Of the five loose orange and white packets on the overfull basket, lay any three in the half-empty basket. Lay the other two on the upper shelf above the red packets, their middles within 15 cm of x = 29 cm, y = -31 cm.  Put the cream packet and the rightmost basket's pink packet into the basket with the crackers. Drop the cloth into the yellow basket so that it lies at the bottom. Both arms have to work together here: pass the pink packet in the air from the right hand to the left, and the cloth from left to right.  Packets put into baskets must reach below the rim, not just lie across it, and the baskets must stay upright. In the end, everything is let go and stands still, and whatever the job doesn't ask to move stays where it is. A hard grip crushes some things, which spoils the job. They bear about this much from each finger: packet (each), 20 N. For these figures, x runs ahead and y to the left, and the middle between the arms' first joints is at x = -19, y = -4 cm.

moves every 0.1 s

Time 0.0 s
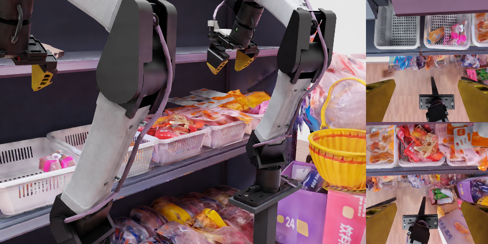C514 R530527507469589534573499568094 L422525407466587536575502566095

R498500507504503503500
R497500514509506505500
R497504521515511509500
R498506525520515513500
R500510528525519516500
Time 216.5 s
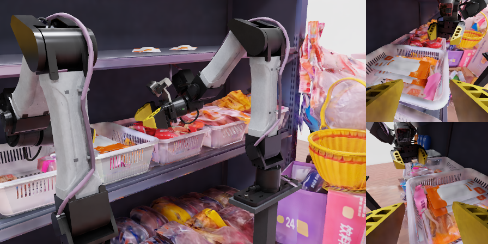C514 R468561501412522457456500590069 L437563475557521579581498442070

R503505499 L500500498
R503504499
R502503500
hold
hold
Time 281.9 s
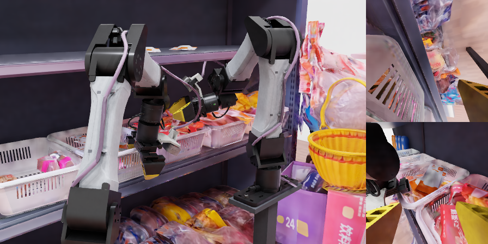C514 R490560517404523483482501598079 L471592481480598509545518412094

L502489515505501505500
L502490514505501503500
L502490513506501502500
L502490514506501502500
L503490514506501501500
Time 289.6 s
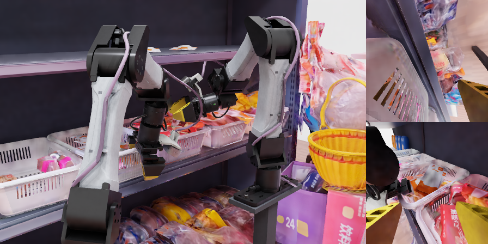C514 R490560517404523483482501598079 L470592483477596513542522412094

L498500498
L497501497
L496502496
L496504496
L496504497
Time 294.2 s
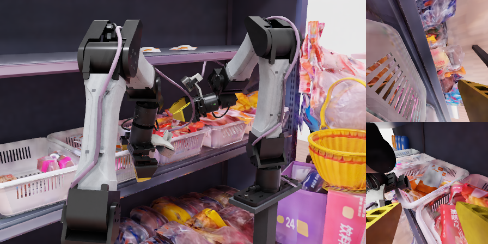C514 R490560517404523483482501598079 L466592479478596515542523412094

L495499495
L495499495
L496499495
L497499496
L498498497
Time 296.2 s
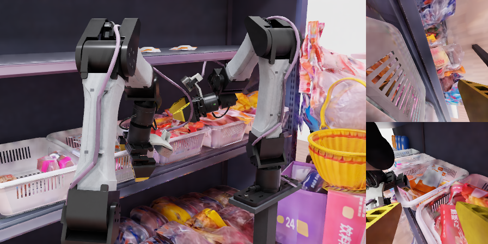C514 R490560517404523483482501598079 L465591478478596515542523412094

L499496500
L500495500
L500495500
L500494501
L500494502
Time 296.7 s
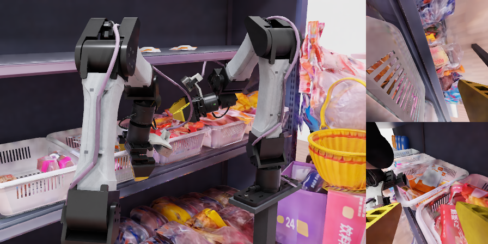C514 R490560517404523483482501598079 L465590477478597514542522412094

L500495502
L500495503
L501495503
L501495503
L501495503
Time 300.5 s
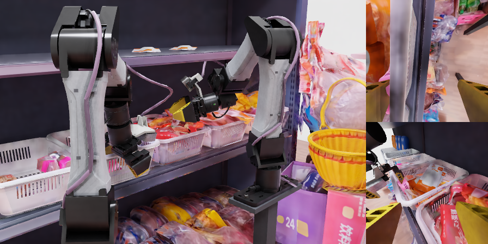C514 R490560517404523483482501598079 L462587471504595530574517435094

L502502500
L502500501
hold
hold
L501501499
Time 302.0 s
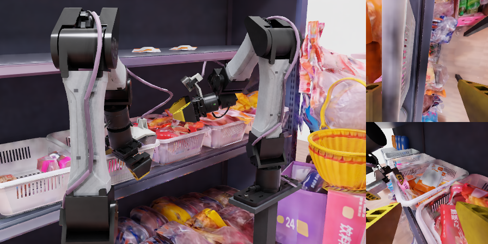C514 R490560517404523483482501598079 L463589472505595532574517435094

L500505499
L500505499
L500504499
L500504499
L500504499
L500504499
L500504499
L500504499
L500504499
L500503499
L500503499
L500503499
L500500500500500500500
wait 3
L499500501
L498500502
L498501503
L497501503
L497501504
L497501505
L497501506
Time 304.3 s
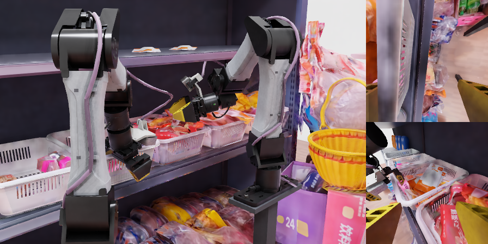C514 R490560517404523483482501598079 L463590472505595532574517435094

L496500507
L495500507
L495499507
L495499506
L495499505
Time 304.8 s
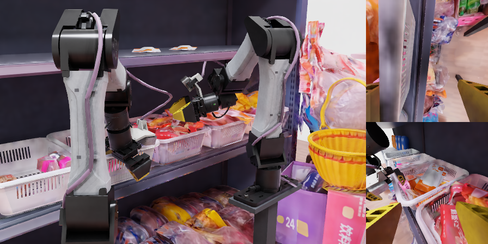C514 R490560517404523483482501598079 L462590473506595532574517435094

L495499505
L496499504
L496499504
L496499504
L500500500
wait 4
L498500500
L498500500
L498500500
L498500500
L498500500
L498500500
L498500500
L497500501
L496500502
L496500502
L496500503
L496499504
L495499505
L495499506
L494499506
L494499507
L493498507
L493498506
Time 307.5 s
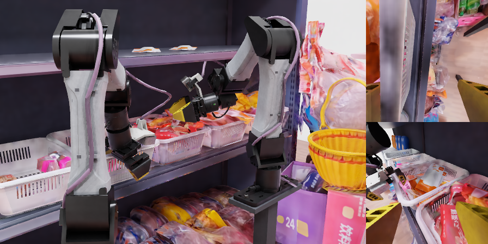C514 R490560517404523483482501598079 L462590473506595532574517435094

L494498505
L494498504
L494498504
L494498504
L494498504
L500500500500500500500
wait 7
L500498499
L501497497499501500500
L501495495498502500500
L502494494497504500500
L502494492496506500500
L503494490495508500500
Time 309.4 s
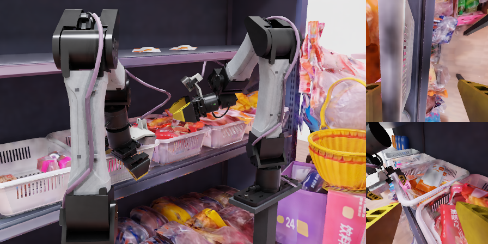C514 R490560517404523483482501598079 L462589473507595531572517432094

L503494490494508499500
L503494489494509499500
L503494491494507498500
L502495492495506498500
L502495494496504498500
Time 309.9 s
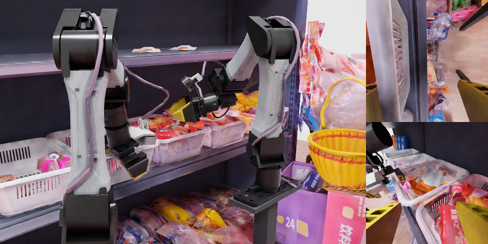C514 R490560517404523483482501598079 L462589472509596526566514426094

L502495495497503499500
L502495495498502499500
L502495496
L502496497
L502496498
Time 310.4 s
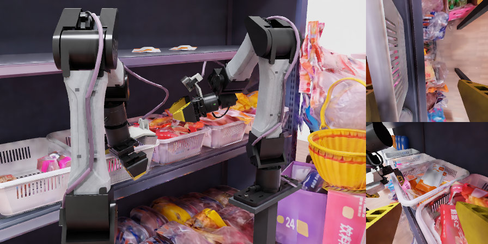C514 R490560517404523483482501598079 L463588470510597523565512425094

L501496500
L500497501
L500497502
L500497502
L500497502
L499497502
L499497502
L500497502
L500497502
L500497502
L499498502
L499498502
L500498502
L500498502
hold
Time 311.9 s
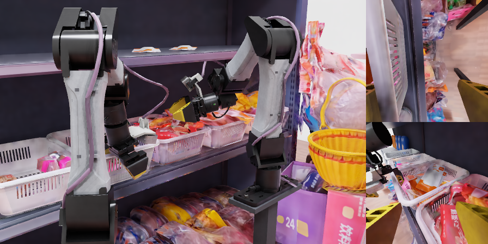C514 R490560517404523483482501598079 L463588470510597523565511424094

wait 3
L500501501
L499502501
L499503501
L499504501
L499505501
L500506500
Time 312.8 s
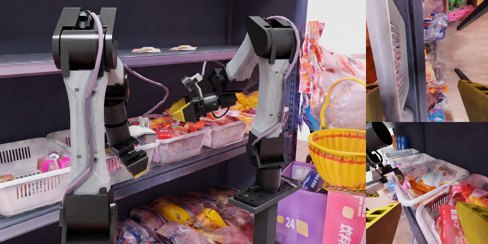C514 R490560517404523483482501598079 L463587471510596525565512425094

L499508499
L499509499
L499510498
L499511497
L499512496
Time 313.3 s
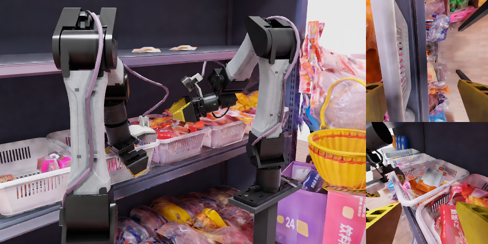C514 R490560517404523483482501598079 L463587472510596526565514425094

L499513496
L499515495497500500500
L499516494496499500500
L499516493496499500500
L499516493496500500500
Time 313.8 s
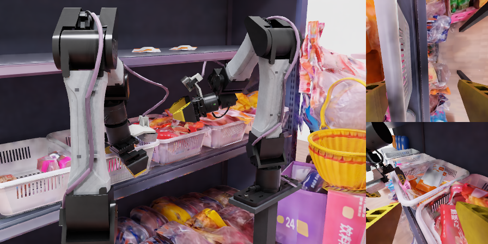C514 R490560517404523483482501598079 L463587473510596527565515425094

L499516492496500500500
L499515492495500500500
L499515493495500500500
L499513494496500500500
L499511495497500500500
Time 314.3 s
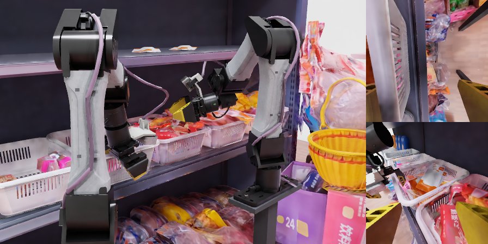C514 R490560517404523483482501598079 L463589472510596526564514425094

L500500500500500500500
L500500500
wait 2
L499500501
L498500502
L498499502
L497499503
L496499504
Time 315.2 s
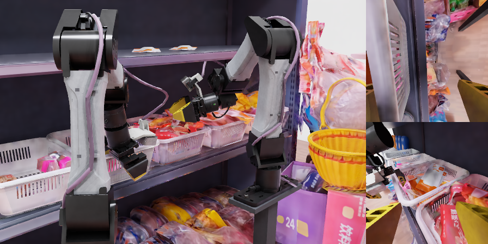C514 R490560517404523483482501598079 L462589472511596526564514425094

L495499505
L495499506
L495498507
L495499506
L495499506
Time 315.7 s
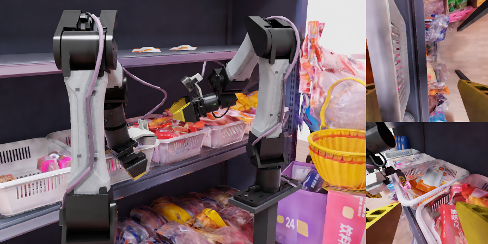C514 R490560517404523483482501598079 L462589472512596525564512424094

L495499506
L495499506
L495499506
L495499506
L495499506
L495499505
L495499505
L498498503
L499498500500500500500
L500497499
L501496497
L501495497
L502493496
L502493495500499501500
L503492493500499502500
L504493491
L503494489
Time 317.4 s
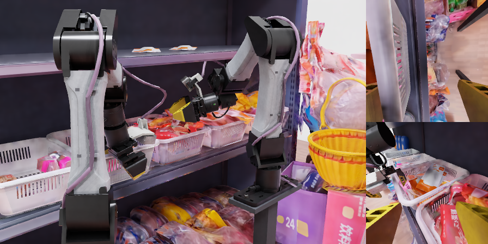C514 R490560517404523483482501598079 L462589472512596526564512424094

L503494489
L503494490
L503495492
L503495492
L503495492
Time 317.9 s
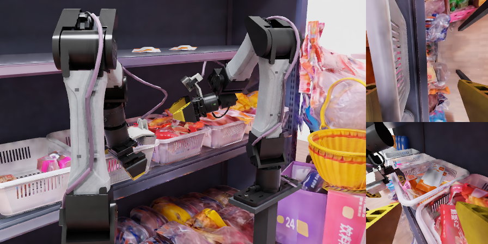C514 R490560517404523483482501598079 L462589471510596526565513425094

L503495493
L503495495
L502496500
L502497500
L501498501
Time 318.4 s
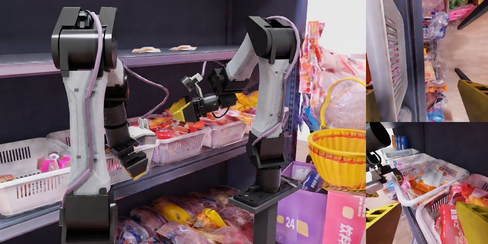C514 R490560517404523483482501598079 L462588470509596525565513425094

L501498501
L501499501
L501499501
L501499501
L501499501
L501499501
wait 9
L501500501
L501501501
L501502501
L500503501
L500504501
L499505500
L499505500
L499506499
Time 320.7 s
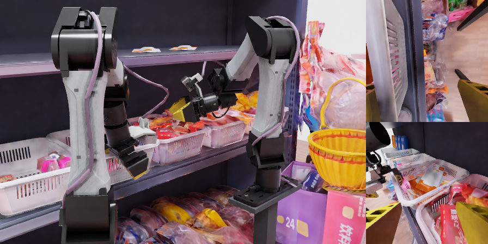C514 R490560517404523483482501598079 L463588470511596526565513425094

L498507499
L498507499
L497508498
L497508497
L497508497
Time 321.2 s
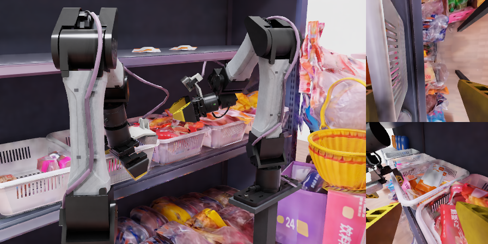C514 R490560517404523483482501598079 L463588470511596527565513425094

L497507497
L497506496498499502500
L496506496498499502500
L496506496498499502500
L497506496498499502500
L497505496498499502500
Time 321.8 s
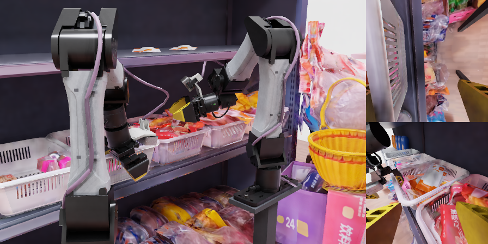C514 R490560517404523483482501598079 L463589470511596527565514425094

L497505496498499502500
L497504496497499502500
L500500500500500500500
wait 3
L499500501501500501500
L498501503503499503500
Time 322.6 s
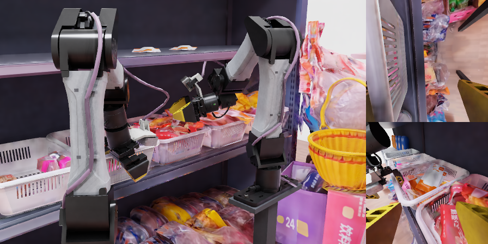C514 R490560517404523483482501598079 L463589470510596527564514425094

L497501504504499504500
L496501505505499505500
L496501505505499505500
L496501505505499505500
L495501506505499506500
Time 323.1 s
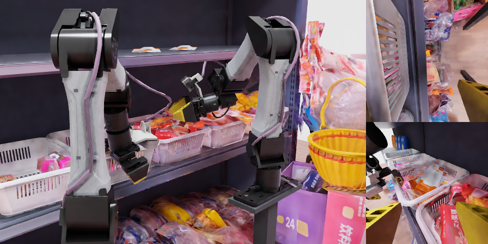C514 R490560517404523483482501598079 L463590471506595531563521425094

L495501506505499506500
L495501506505499506500
L495501506505498505500
L496501504504499505500
L497502503504499504500
